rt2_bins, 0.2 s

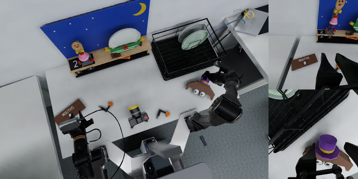R 215 -481 90, 35 -1 -94, -59 -78 -21, 75. L 215 307 266, 89 5 -45, 5 -100 -1, 31. Camera 23 72 1080, 26 -8 -96, -32 -95 0

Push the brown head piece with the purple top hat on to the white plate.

0 131 128 121 128 128 128 68 128 128 128 128 128 128 177
